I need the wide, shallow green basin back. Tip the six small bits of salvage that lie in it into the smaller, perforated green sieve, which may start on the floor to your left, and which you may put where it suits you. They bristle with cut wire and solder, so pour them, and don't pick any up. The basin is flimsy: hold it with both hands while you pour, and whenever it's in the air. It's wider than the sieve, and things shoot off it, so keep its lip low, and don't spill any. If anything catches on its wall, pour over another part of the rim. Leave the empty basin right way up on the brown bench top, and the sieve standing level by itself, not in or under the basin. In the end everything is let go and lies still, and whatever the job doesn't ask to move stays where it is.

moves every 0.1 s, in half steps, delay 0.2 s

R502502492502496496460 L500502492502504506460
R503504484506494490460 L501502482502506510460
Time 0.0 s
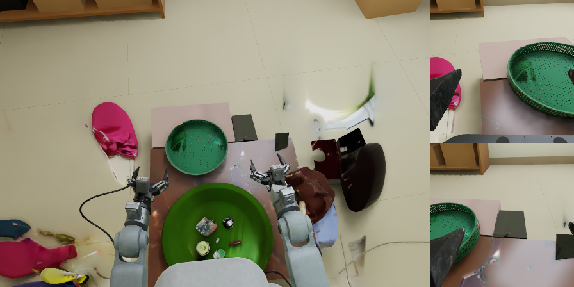C562 R540765375478526594597499523102e573756215 L436766365507527596600498493101e432758203

R506508466509488480460e567468471 L502510464505512520460e432470459
R506510452511484475473e582456462 L506508452509516528473e415458448
R507516444513480471486 L505516442508520532485
R505518442513480469494 L509516439508520532493
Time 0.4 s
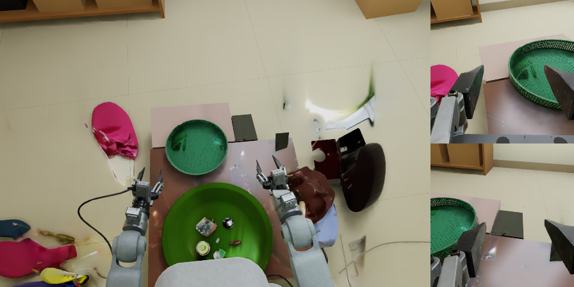C562 R541765371475523594595488528057e580752211 L436766361510524597599509488057e425754199

R507518440512480467500 L505514440508520534500
R509516441515480469500 L505516440508520534500
R509516443515478469500 L503514442510520532500
R511520443513480469500 L501516442510520532500
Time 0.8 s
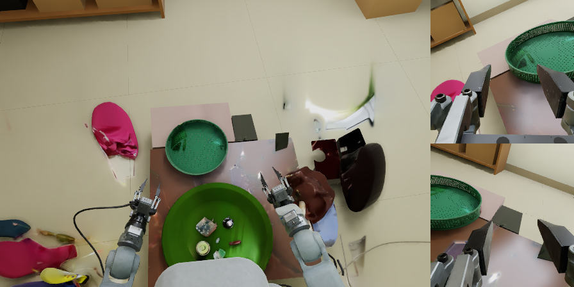C562 R542768359467520592585465538047e593742203 L437768349518521596591533476047e412745188

R513520443513480469500 L499518442508518534500
R513520443513482469500 L499520442508518534500
R515522445512482467500 L501518442510520532500
R513522445513480469500 L499518444510520532500
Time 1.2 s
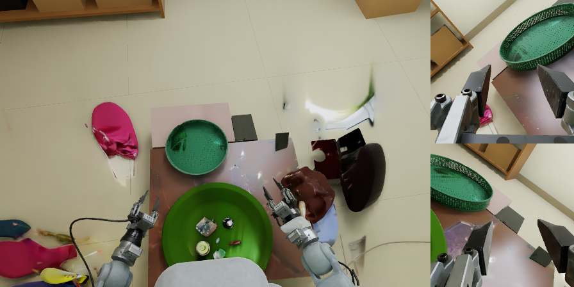C562 R544770348457518589569443545047e603731197 L437770338527520594576555467047e403734181

R513520447515480469500 L497522444508518534500
R515520445515480469500 L499520444508518534500
R513522445513482469500 L499520444508520532500
R513522447513482469500 L499520444508520532500
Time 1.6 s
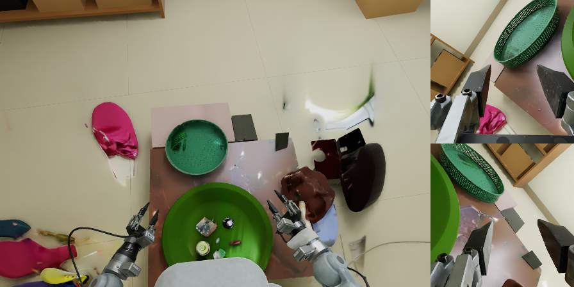C562 R546774336448519583545423546047e609721193 L438773326536520591553576462047e397724175

R511520447515480469500 L497522444508518534500
R514522449515480469500 L499522446510518534500
R514524449513482469500 L499520448510518532500
R514522451513482469500 L497522448508518532500
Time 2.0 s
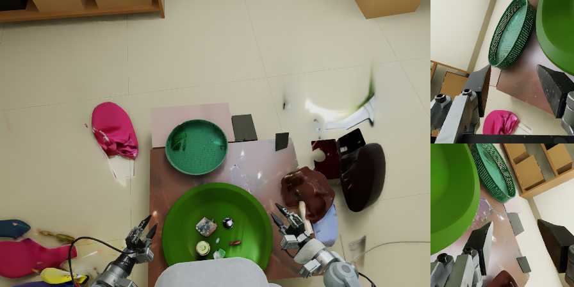C562 R548777326441523578519411541047e612713190 L439776315544523587527589463047e393715172

R514522451515480469500 L499524446508520532500
R514522451515480469500 L499524448508520532500
R512526451513482469500 L498526450508518534500
R512524453513482469500 L498524452510518534500
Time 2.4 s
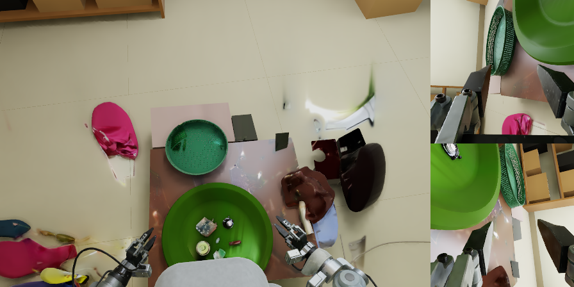C562 R550781316436529572493406532047e615706188 L440780305550528582501594467047e390708170

R512526457515480469500 L500524452510520532500
R512526461515482471500 L498526456507518530500
R509518476507490484500 L497518472505510520500
R507514480505492486500 L497516478505508516500
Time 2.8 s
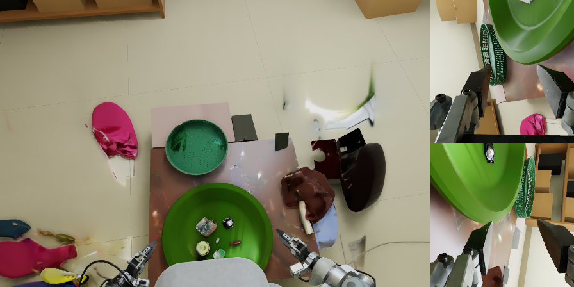C562 R551786307434536566469407519047e616701187 L440785296553535577474593476047e388702169

R507516480509488482500 L499518478505510518500
R507516480509490484500 L499520476503510518500
R505512486505492488500 L499514482503508514500
R503512488504494490500 L499510486502506510500
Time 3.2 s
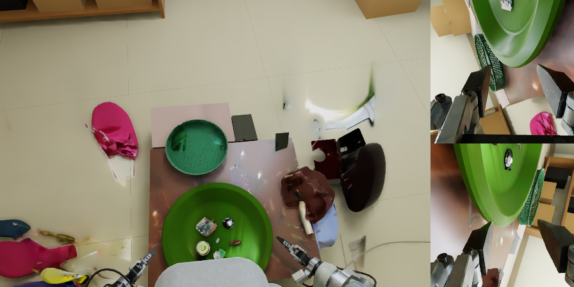C562 R552789303434539564459410513047e617699187 L440787292554538575463591480047e387700169

R504510490504494490500 L500510490502506510500
R504510490506494492500 L499512488502506510500
R502510490506494492500 L499514488502506510500
R504514490504494490500 L499514486502506510500
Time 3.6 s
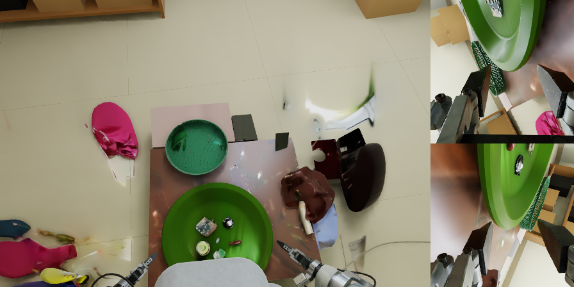C562 R552791301434542562451413507047e618697188 L440789290554541574454588485047e386698169

R502510492502496492500 L500510490502504506500
R502504496 L500506494
L500504496
hold
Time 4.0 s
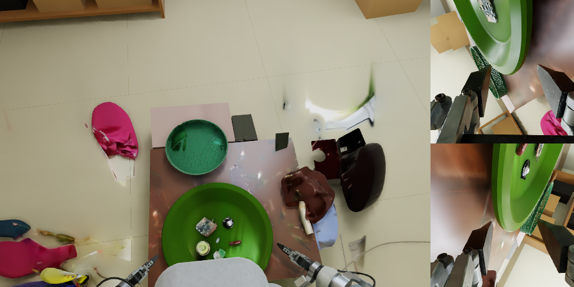C562 R553793299434544561447415505047e618697188 L440791288554542573450586487047e386698169

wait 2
R490514510 L506514510
R483526519 L515528521
R471534529 L524534537
R470534532 L526532541
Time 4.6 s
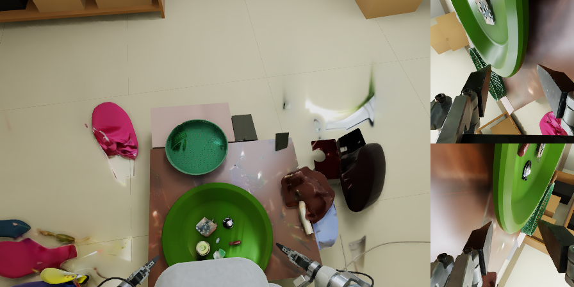C562 R551795301434545561447415504047e618699189 L442794289554543572450586487047e386701170

R471528529 L526526537
R479524521 L519520527
R481520519 L517514523
R483516515 L513512519
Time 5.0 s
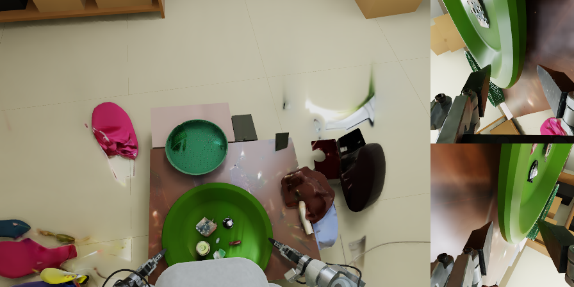C562 R546800306434545561447416504047e618707193 L446799295554542573450586487047e387709174

R485512513 L513510517
R488510509 L511510513
R488510509 L509508514
R488510509 L509506514
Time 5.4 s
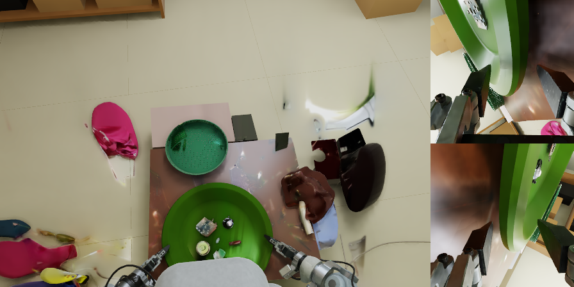C562 R543802309434545561447416504047e616712195 L449801299554542573450586487047e388714176

R488510509 L509506514
R490508506 L509506512
R494506502 L504504508
R498504500 L502502504
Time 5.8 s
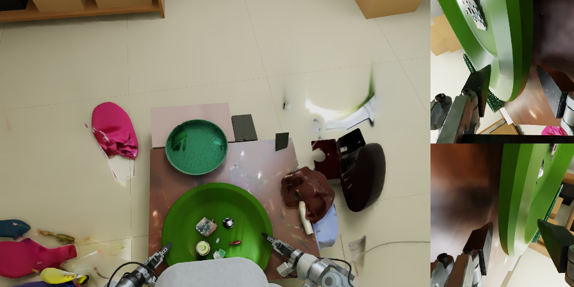C562 R541804311434544561447416504047e616714196 L450803301554542573450586487047e389717177

R500504498
R498504498
hold
hold
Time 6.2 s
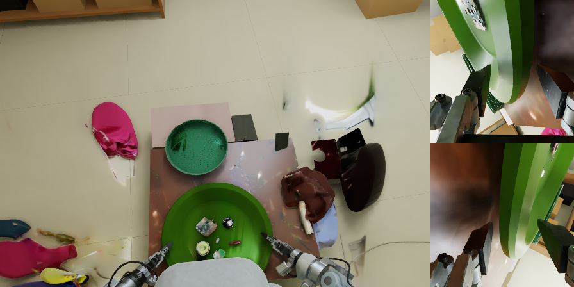C562 R541804311434545561447416504047e615715196 L451803302554542573450586487047e389718177

hold
hold
R500500500500500500460 L500500500500500500460
R500500500500500500460 L500500500500500500460
R500500500500500500464 L500500500500500500464
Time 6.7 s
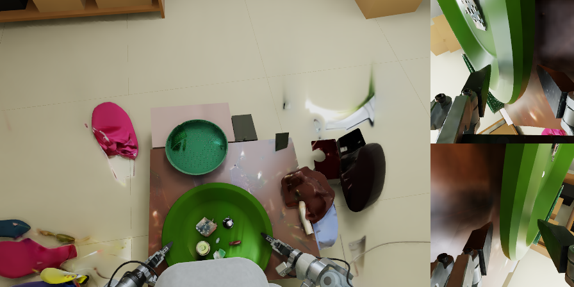C562 R541804311434545561447415504037e615715196 L451803302554542573450586487036e390718177

R500500500500500500478 L498502498498500502477
R500500500500500500478 L498502498498500502477
R500500500500500500478 L500502498500500500477
R498488502 L498492500
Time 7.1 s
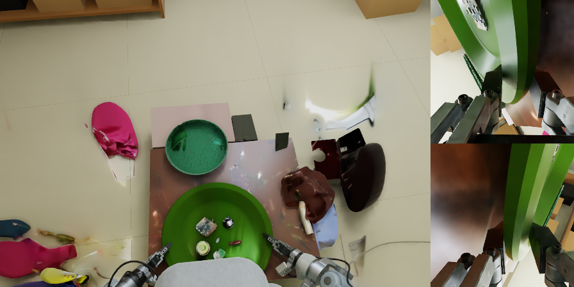C562 R541805311434545561447415505023e615715196 L451803302554542573450586488023e390718177

R498476502 L496480500
R495452512 L494454510
R491430524 L493430522
R482418549502498502490 L484418543502500502490
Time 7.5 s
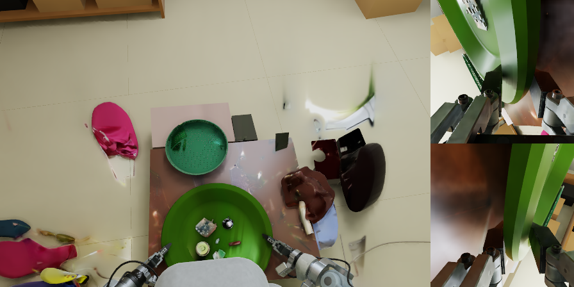C562 R540803310434546560447416506023e616714196 L451801301554543572450586486024e389716177

R477420561 L479420553500498500490
R474436573502496500490 L475436563
R474454575 L475456565502498500490
R479472561502498500490 L479470555
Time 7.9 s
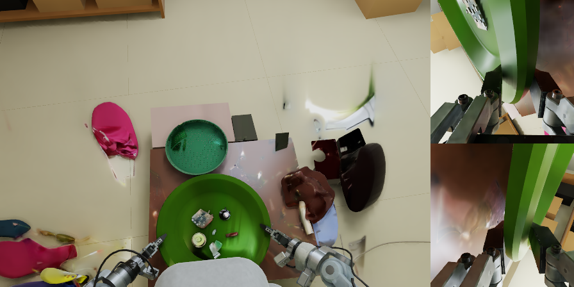C562 R537790319433546559447415507023e619713199 L447789308554545572450585484023e384712179

R477476559498498500490 L477474553498498502490
R477480559496496498490 L476478551496498500490
R479476559500496500490 L481474553498498500490
R488484537 L488482535
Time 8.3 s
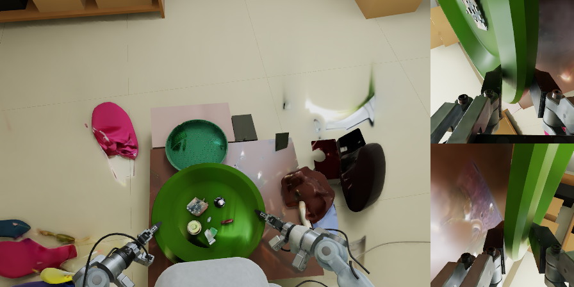C562 R532786330433548556447416508023e619719208 L443785318552546571451585481023e381714184

R491488528496500498490 L489484529498500500490
R491488526492500498490 L489486527494500500490
R491482528494498498490e512500541 L491480528496500500490
R493484524e514494537 L493482524498500500490
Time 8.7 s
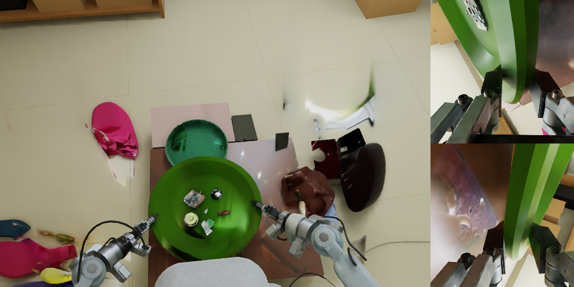C562 R529784337432550554446416510023e619723216 L440783324552549570451584477023e379716189

R495488520498500500490 L495484520498500500490
R495490516496500500490 L495486518498500500490
R497490516 L497488516498500500490
R499488516496500498490e513490529 L497486514496500500490
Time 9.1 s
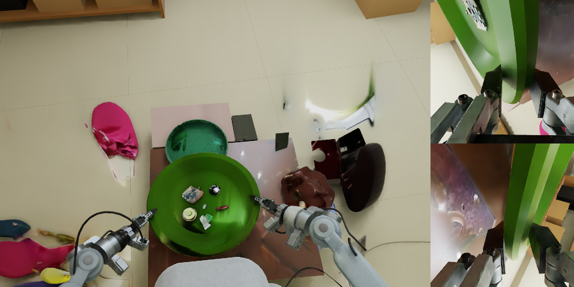C562 R528782341432553551446417514023e621723223 L439781328552552568452583473024e377716193

R499488514492500498490e516486533 L497486514492500498490
R499488512 L499486512
R500490508 L498488510
R502496502 L500492504
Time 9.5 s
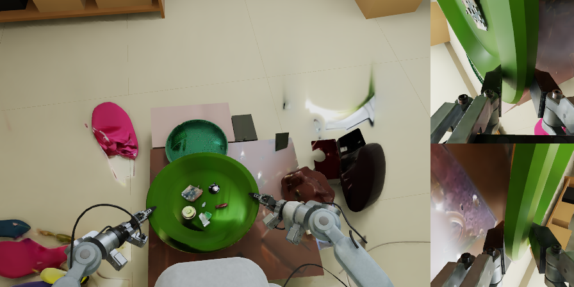C562 R527781343433555549445418517023e622723227 L438780330552554566453583469024e376716196

R502496502 L500494504
R502496502 L500494504
R502496502 L500494504
R500496502 L500494504
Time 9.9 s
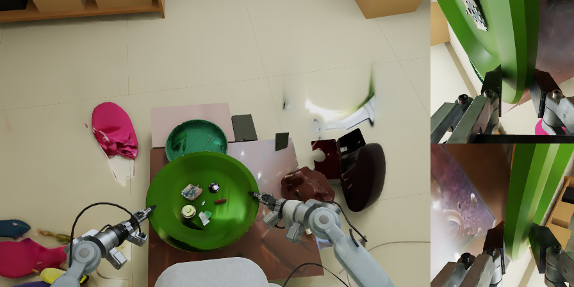C562 R527781344433555549445418517023e622723227 L438779330552554566453583469024e376716196

L500496504
hold
hold
hold
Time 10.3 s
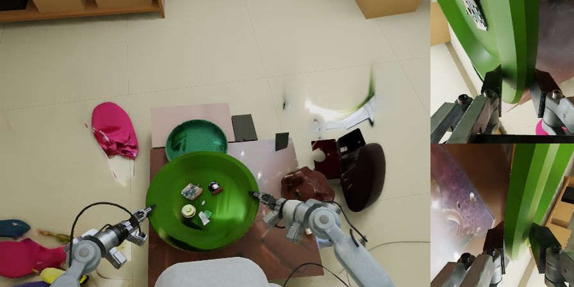C562 R527780344433555549445418517023e623723227 L438779331552554566452583470024e376716197

hold
R500498502496500500490 L500496500498500500490
R500494502492500498490 L500492502492500500490
R500488506488500499490 L498486506488500499490
R498484508486500499490 L498484508486500499490
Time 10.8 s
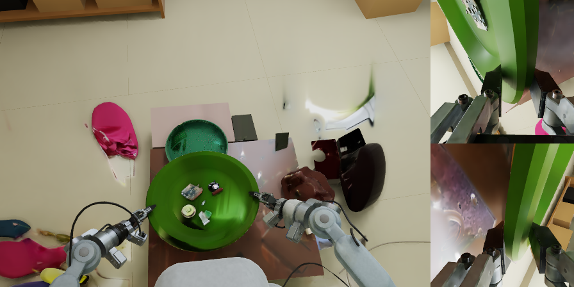C562 R527780344433557548445419519023e623722229 L438779331552556564453582467024e375716198

R498484510484500497490e514482543 L498482508486500499490
R498484510484498497490e516478547 L498482510486502499490
R500482510484498497490 L498482510484502499490e474476543
R498484510484500499490 L498482510484502499490e474474545
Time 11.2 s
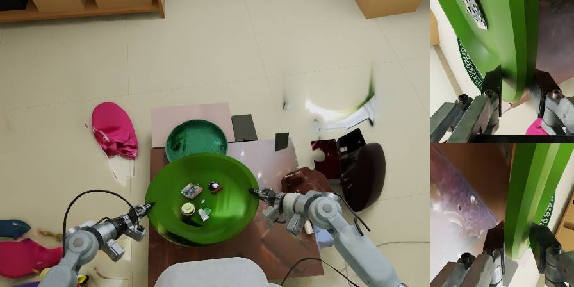C562 R527777345434563541444422528023e624721236 L438775332553562558454579459023e371713204

R499478516482500497490 L499478514482502499490
R497472520478498497490 L497474520478500497490
R497462530476498497490 L495464528476500497490
R496460534474500495490 L494462534474500497490
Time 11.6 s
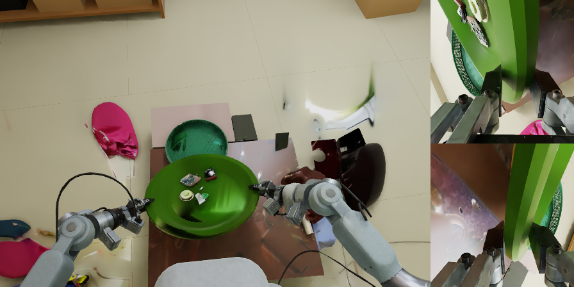C562 R527774347435568533443427538023e625720244 L438772334554568550455574449023e367710212

R494460540472500495490 L492460538474500497490
R494462540472500497490 L492462542472500497490
R496466540474500497490 L494466542474500497490
R496466540476500497490e480472587 L494468542478500495490
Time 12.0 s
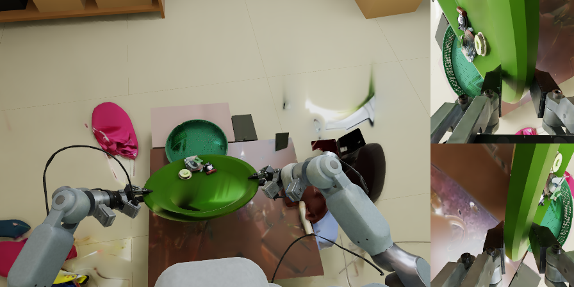C562 R526766353437576516440440553023e620721263 L437763341556576533457561433024e367713230

R496472536480500497490e488460577 L494474536482500497490
R498476532482500497490 L496480532484500497490e501478566
R497482526482500497490 L495484528484500497490e497466560
R495482526484500499490e485468555 L493484526484500499490
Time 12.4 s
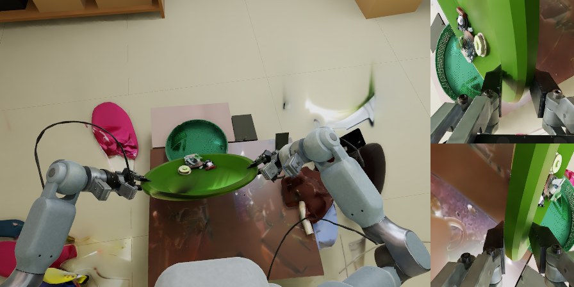C562 R526760360439579504439449561023e616717278 L436758348558579522458552425024e370716245

R497482526484500499490e489456553 L495482528484500499490
R499482528484500497490 L497482530484500497490e509478560
R497482528482500497490 L495484530484500497490e505462558
R495482528482500499490e483444555 L493486530484500499490
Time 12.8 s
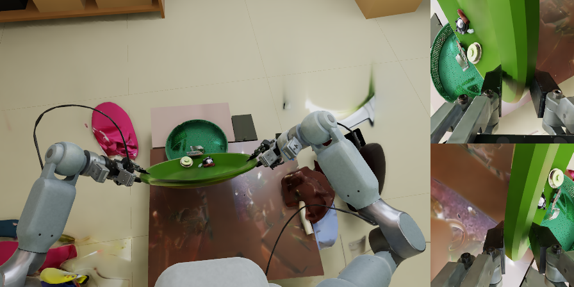C562 R525757364439580496439456566023e612712287 L435755352559580513458544420024e371713255

R499486526486500499490 L497488526486500499490
R501490522490500498490 L497494520490500498490e498454534
R499494514492500498490e491460526 L497498514492500498490
R499494512492500498490 L497498512492500500490
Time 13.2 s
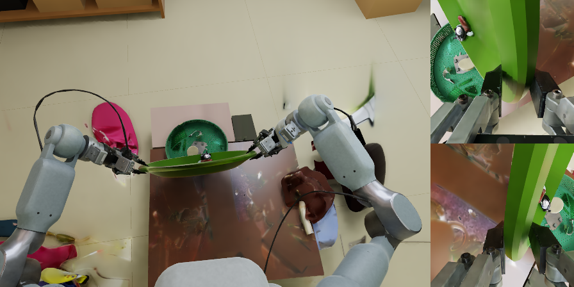C562 R524754369440579487438465571023e608703297 L435751357560580505459536416023e372704266

R500496508 L498500510e497468516
R498496508496498500490e495468516 L498500508496500500490
R496494508494498500490e491460522 L496500508494500498490
R500494508 L496500508
